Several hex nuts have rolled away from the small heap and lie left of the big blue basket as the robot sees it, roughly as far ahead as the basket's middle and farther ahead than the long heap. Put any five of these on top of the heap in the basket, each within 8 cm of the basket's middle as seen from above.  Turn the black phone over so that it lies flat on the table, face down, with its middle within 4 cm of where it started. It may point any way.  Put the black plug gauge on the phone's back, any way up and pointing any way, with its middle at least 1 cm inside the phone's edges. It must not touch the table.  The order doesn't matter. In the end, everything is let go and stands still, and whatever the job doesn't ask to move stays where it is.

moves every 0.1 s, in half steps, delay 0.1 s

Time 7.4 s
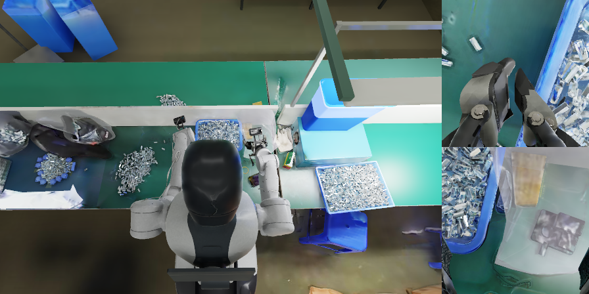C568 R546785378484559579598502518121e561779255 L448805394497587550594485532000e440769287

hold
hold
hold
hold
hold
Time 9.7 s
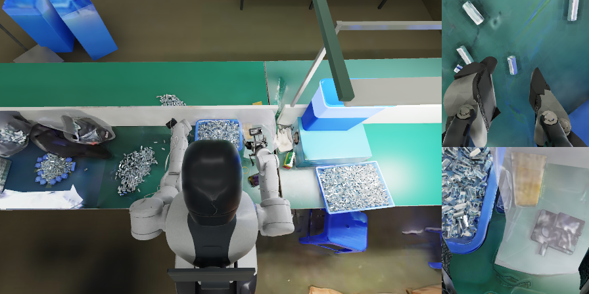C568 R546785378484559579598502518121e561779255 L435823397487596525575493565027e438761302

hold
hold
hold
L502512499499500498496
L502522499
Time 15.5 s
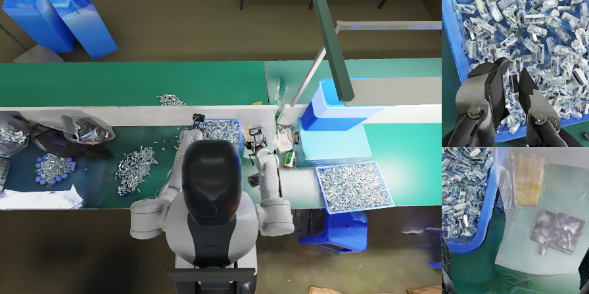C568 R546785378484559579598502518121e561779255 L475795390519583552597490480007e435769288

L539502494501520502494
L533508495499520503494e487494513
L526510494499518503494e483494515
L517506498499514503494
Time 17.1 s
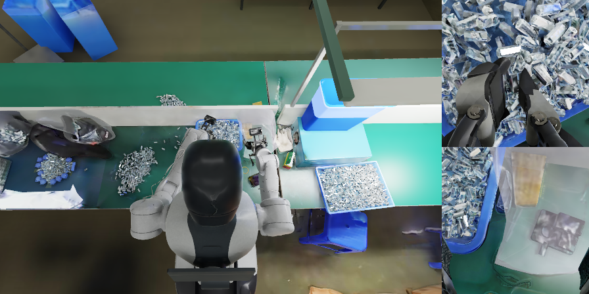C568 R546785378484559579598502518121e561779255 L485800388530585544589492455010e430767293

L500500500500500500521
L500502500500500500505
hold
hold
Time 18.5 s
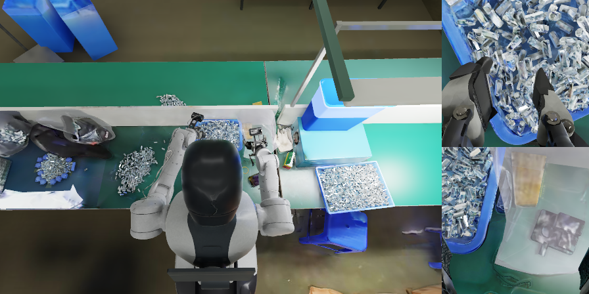C568 R546785378484559579598502518121e561779255 L468794392530580552592489464034e420768290

L456508511503494496500
L444514512503492496500e463498489
L424522513502488499500e458496487
L453514508502494499500
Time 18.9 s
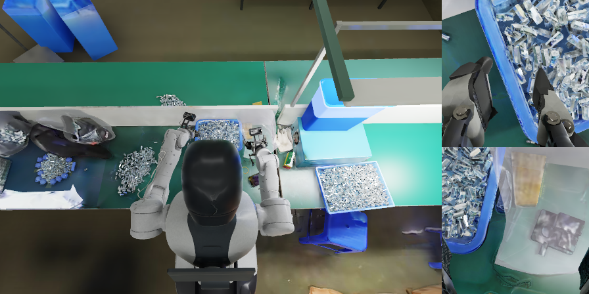C568 R546785378484559579598502518121e561779255 L458796394529578555594488468034e415768288

L459520507498494501500
L447528511497492504500
L431534514497490504500
L457522508498494501500
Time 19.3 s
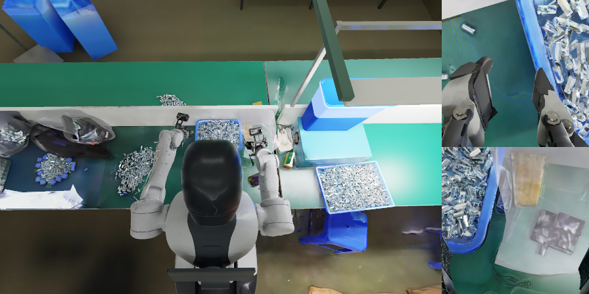C568 R546785378484559579598502518121e561779255 L447801397525579556596489473034e411767287

L461526506494492505500
L453536508491490509500
L441544511491490509500
L463526507496494504500
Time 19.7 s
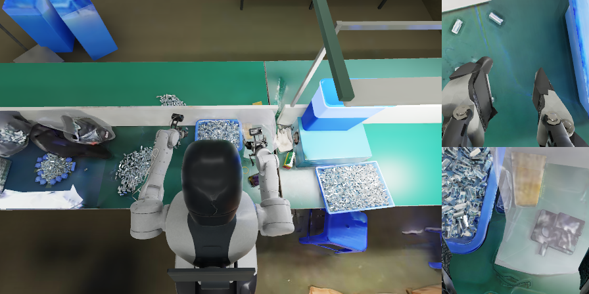C568 R546785378484559579598502518121e561779255 L438808398519582554597491479034e409766288

L464528509496494504500
L461534511495494507500e489490514
L457536508493492508500
L468528507494494505500
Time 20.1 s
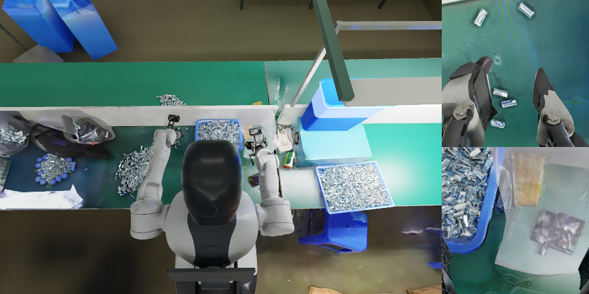C568 R546785378484559579598502518121e561779255 L430814400513585551599495484034e408765290

L480518505
L484514504497498504500
L482514504
L484514504499498503500
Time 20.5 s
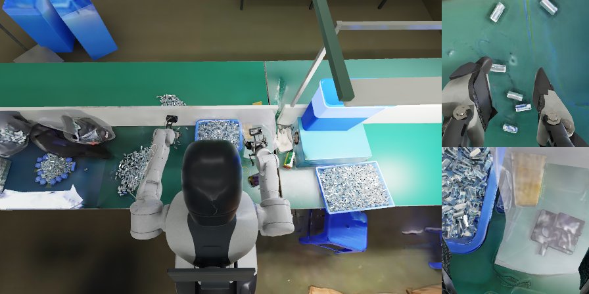C568 R546785378484559579598502518121e561779255 L426819401510587549599496487034e407764292

L486512503499496503500
L488510504
L490510503499498503500
L490510503
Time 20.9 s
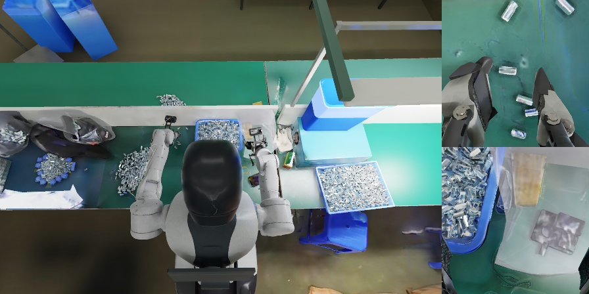C568 R546785378484559579598502518121e561779255 L423821401507587548599498489034e407764293

L492508502498500501500
L496504502
hold
hold
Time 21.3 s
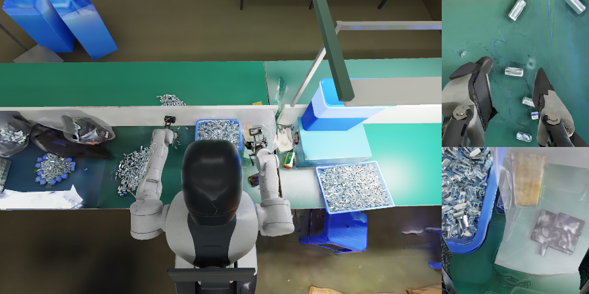C568 R546785378484559579598502518121e561779255 L421823402506588548599499490034e407763293

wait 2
L500510500
L500520500
L502524499
L504520498
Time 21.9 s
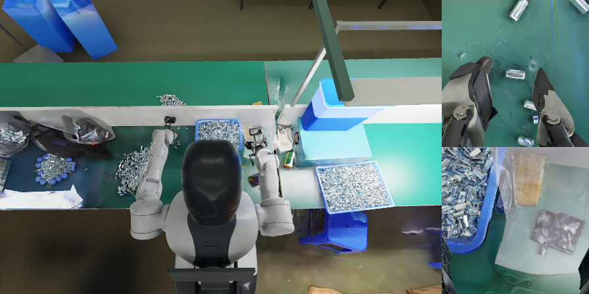C568 R546785378484559579598502518121e561779255 L421825402506588548599498489034e408763293

L502516499
L502514499
L502512499
L503510501
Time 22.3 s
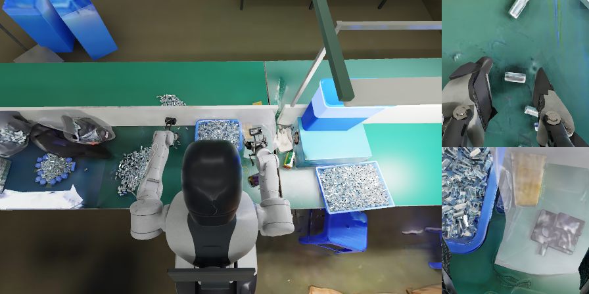C568 R546785378484559579598502518121e561779255 L421828402506588547599498490034e408763294

L503510501
L503506501
hold
hold
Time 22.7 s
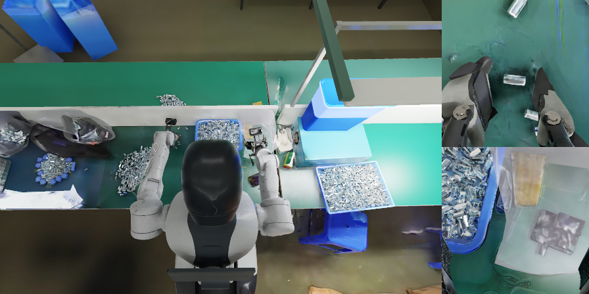C568 R546785378484559579598502518121e561779255 L421830402506588547599498490034e409763294

hold
L502500499499500503467
L502500499499500503467
L503500501500500500480
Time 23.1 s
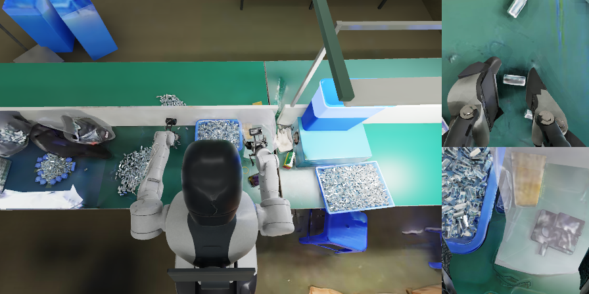C568 R546785378484559579598502518121e561779255 L421830402506588547599499489019e409763294

L500500500500500500484
L500500500500500500484
L500500500500500500484
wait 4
L500480500
L500462500
L520434499
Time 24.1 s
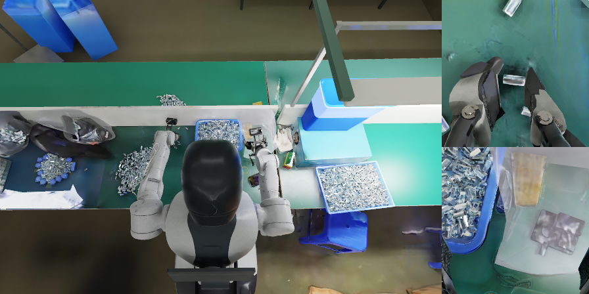C568 R546785378484559579598502518121e561779255 L422828401506588547599500489018e409763294

L538418495502502499490
L558410496504506498490
L568412493504506498490
L581418491504506500490
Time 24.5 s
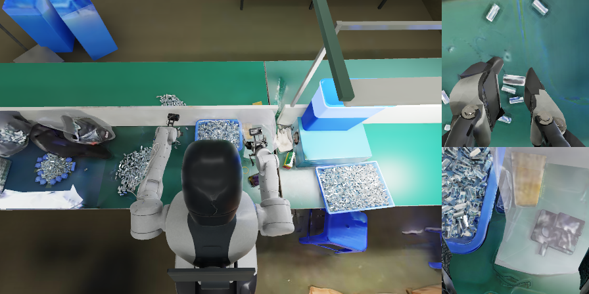C568 R546785378484559579598502518121e561779255 L430812400507588547599499487018e409763294

L587424491504506500490
L582446491504506498490
L574462492504506498490
L569472490
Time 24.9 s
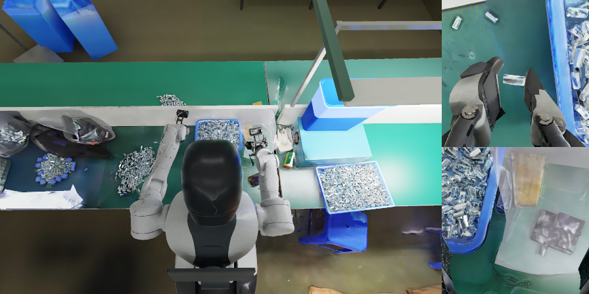C568 R546785378484559579598502518121e561779255 L447799398509587549599499484018e413763296

L544482494e498490514
L547486495502504499490e495490513
L553488494
L571486490503506501490
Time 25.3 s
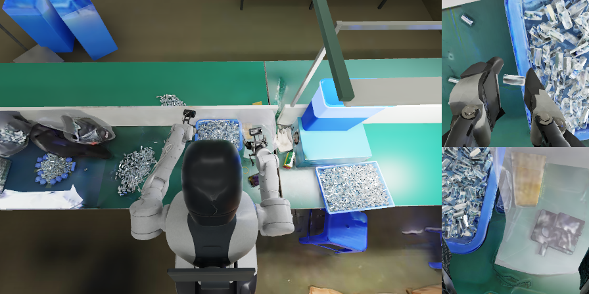C568 R546785378484559579598502518121e561779255 L457796396510587549598499483018e415762298

L547490492
L546494493
L558494491500502500490e515490517
L578494486e519488520
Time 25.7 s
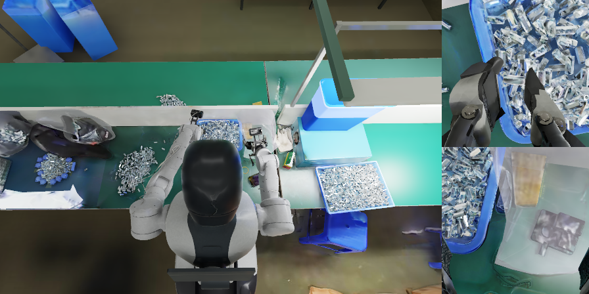C568 R546785378484559579598502518121e561779255 L469794395510586550598499480018e420762300

L544496494
L546498493502504499490
L558498491502504499490
L572496489
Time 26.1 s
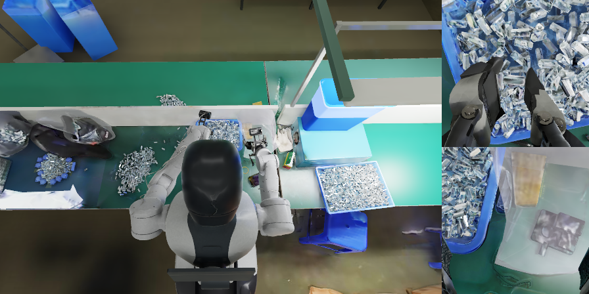C568 R546785378484559579598502518121e561779255 L480793393512586550598499478018e424761303

L547496495
L536504496500502500490e506490513
L534510497500502500490e504490513
L531508496
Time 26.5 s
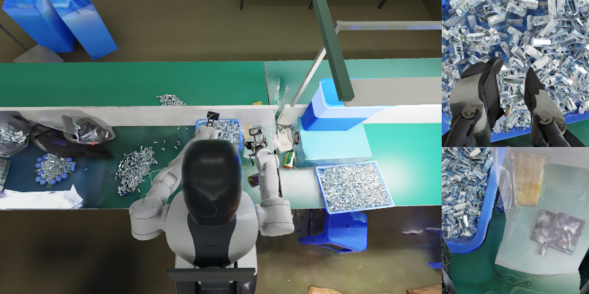C568 R546785378484559579598502518121e561779255 L490794391513586550597499476018e429760305

L527506496501502502490
L524504495
L516504496
L509508500502502499490e492496506
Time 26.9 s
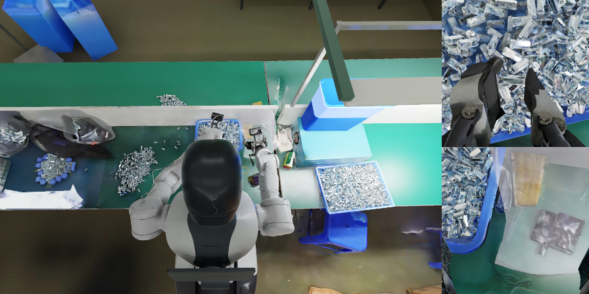C568 R546785378484559579598502518121e561779255 L495795390513586550597500475018e431759306

L503512501e485496505
L494516501
L496516500
L497514499
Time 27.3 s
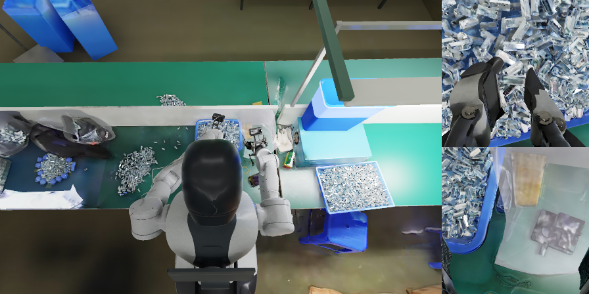C568 R546785378484559579598502518121e561779255 L497797391514585551597500474018e430758306

L499510498
L499504498
hold
hold
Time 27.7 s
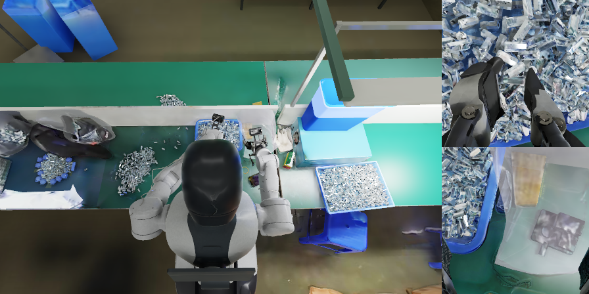C568 R546785378484559579598502518121e561779255 L496798391514585551597500474017e430759306

L499502498499500498518
L499502498499500498518
L498500501500500500515
hold
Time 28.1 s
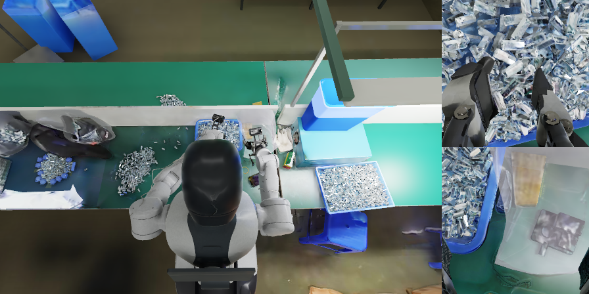C568 R546785378484559579598502518121e561779255 L497799390514585550597499474033e430759305

hold
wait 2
L498482501501498497500
L496466502504498496500
L469466504505496493500
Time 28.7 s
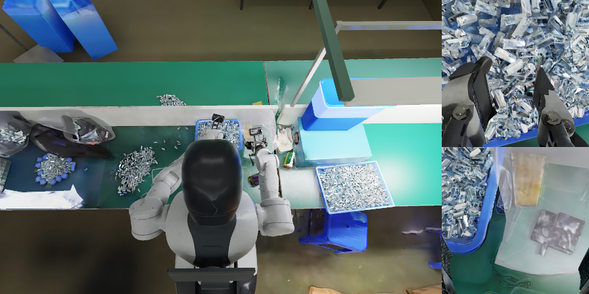C568 R546785378484559579598502518121e561779255 L496796390515585551597498474034e429759305

L439478503504494494500
L438490502501494497500
L440496501499496498500e445496494
L435500499498496496500e440496492
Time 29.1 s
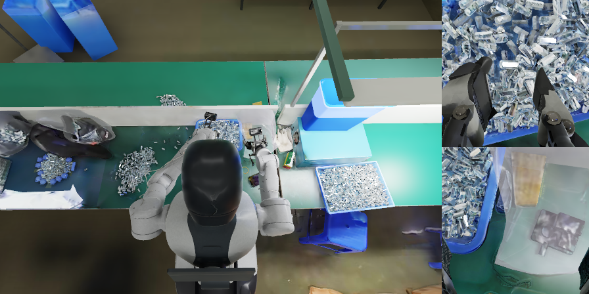C568 R546785378484559579598502518121e561779255 L486792391516583553597495478034e421760303

L422500505502494499500
L456500502
L455502500499496498500
L442500500
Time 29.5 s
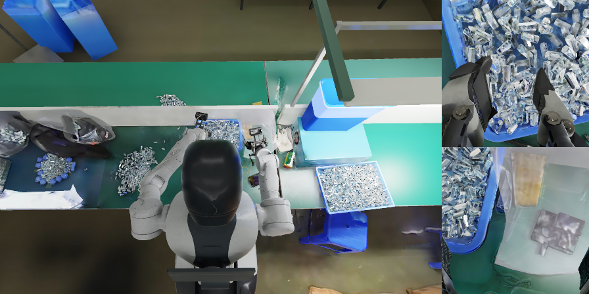C568 R546785378484559579598502518121e561779255 L475792391516583554598494480034e411759301

L421502503499494498500e440490483
L453502501e456486493
L452504502500496500500
L445508501501498497500
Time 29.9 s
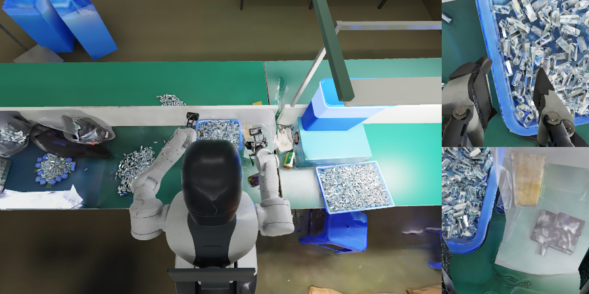C568 R546785378484559579598502518121e561779255 L463792392515583553598493483034e403758298

L423512502501494497500
L453508499
L458516501499496498500
L449524501498496496500e471494481
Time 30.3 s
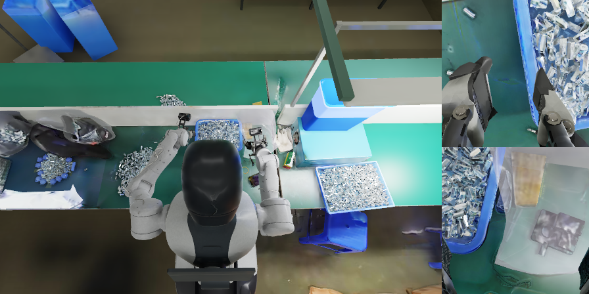C568 R546785378484559579598502518121e561779255 L452794392516583554598491485034e397758294

L428534500497492499500e465492475
L453520501
L463530498495496503500
L455542500491496504500
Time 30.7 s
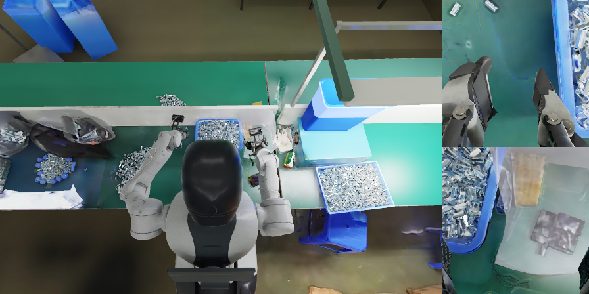C568 R546785378484559579598502518121e561779255 L442799392514583554599491488034e392757291

L442552500488492508500
L464530500492494506500
L473534500494496505500
L473546500494498505500
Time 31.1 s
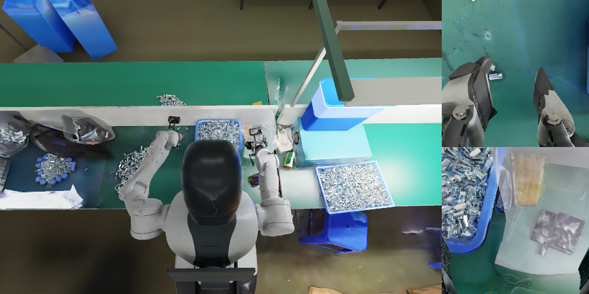C568 R546785378484559579598502518121e561779255 L433807393509587549600494492034e392756291

L472552498491496504500
L481540498493496504500
L489524501
L494520501496500502500
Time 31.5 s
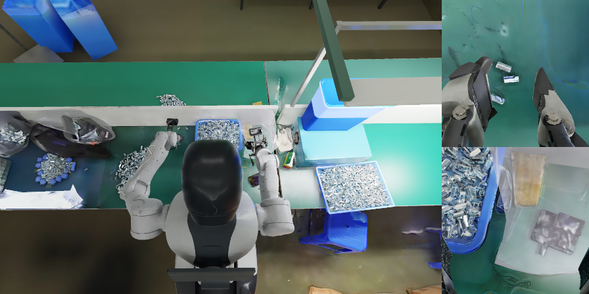C568 R546785378484559579598502518121e561779255 L428816392505589545600497495034e393757291

L493522499
L495520498496498502500
L497516499
L497514499496500502500
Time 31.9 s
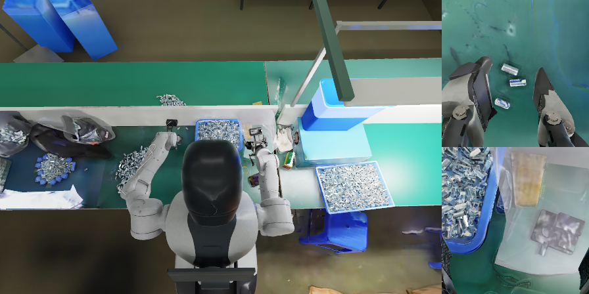C568 R546785378484559579598502518121e561779255 L426819392504590543600498496034e394757292

L496514500
L497514499
L497514499498498501500
L499510498
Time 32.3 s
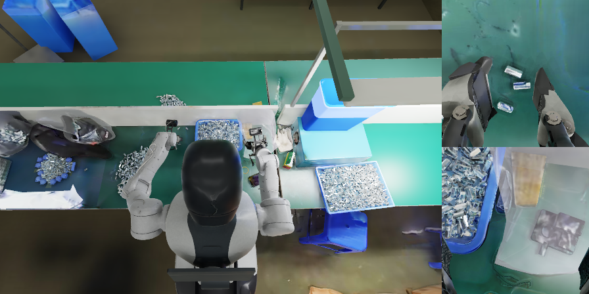C568 R546785378484559579598502518121e561779255 L425822393503591542600499496034e394757293

L502504499
hold
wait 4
L503512501
L503522501
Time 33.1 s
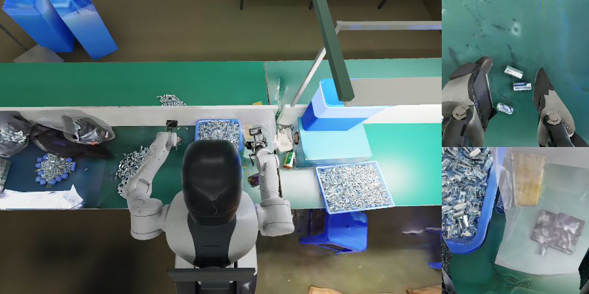C568 R546785378484559579598502518121e561779255 L425823393502591541600499497034e395757293

L502524499
L499520498
L501518497
L501516497
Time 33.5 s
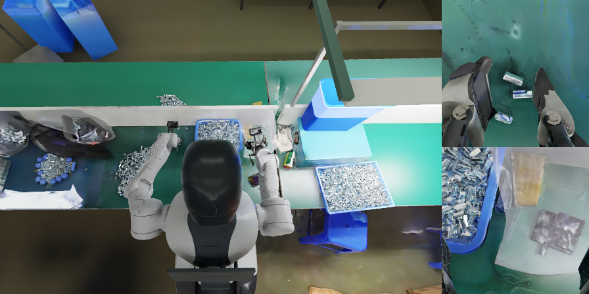C568 R546785378484559579598502518121e561779255 L425827393502591541600499497034e396758293

L501514497
L499514498
L502514499
L502508499
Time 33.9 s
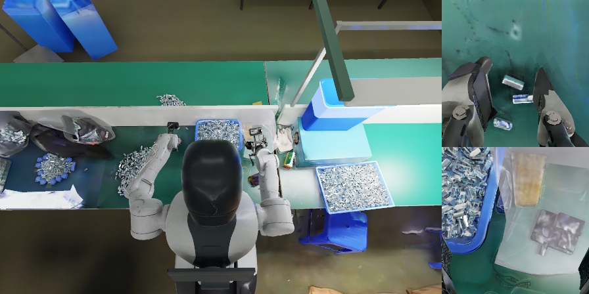C568 R546785378484559579598502518121e561779255 L425830393502591541600499497034e397758293

L502504499
hold
hold
L499502498500502500466
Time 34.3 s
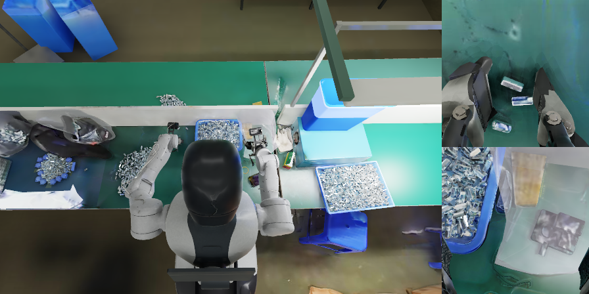C568 R546785378484559579598502518121e561779255 L425830393502591541600499497034e397759293

L499502498500502500466
L499500498500500500479
L499500498500500500482
L499500498500500500482
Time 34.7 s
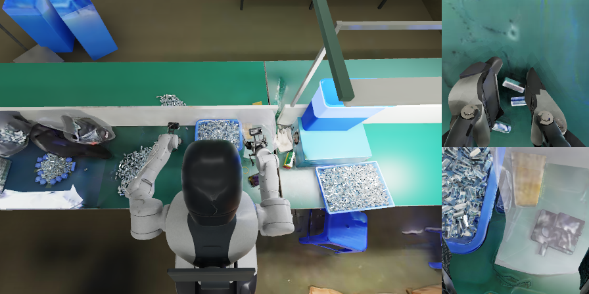C568 R546785378484559579598502518121e561779255 L426830393503591541600499496019e397759293

L497500499500500500482
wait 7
L502480499
L502460499
L524438504504512498490
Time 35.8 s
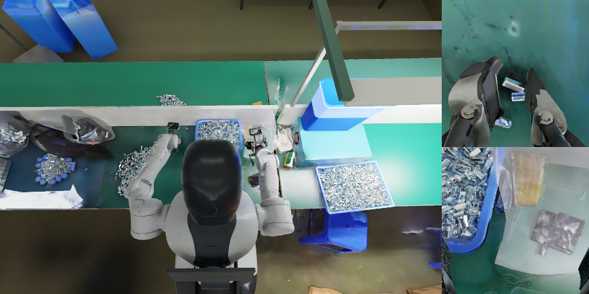C568 R546785378484559579598502518121e561779255 L426828392502591541600499496019e396758293

L545426505505526497490
L561422506507534496490
L566426503507536496490
L571430503507538496490
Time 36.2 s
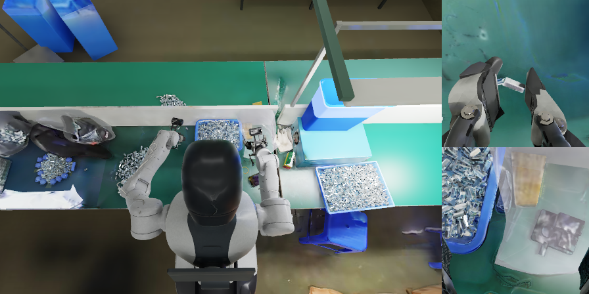C568 R546785378484559579598502518121e561779255 L435814392513590542597497477019e393756294

L571432503507538496490
L572440502505538497490
L577446502505538497490
L577458502506534495490
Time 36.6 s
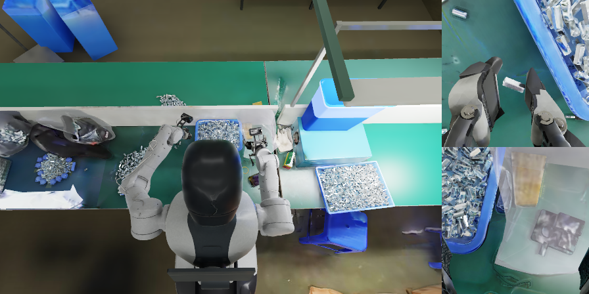C568 R546785378484559579598502518121e561779255 L450802391527588540586497450019e394753298

L575466503506530495490
L559478502504524498490
L561482501504524498490
L567486500504526498490
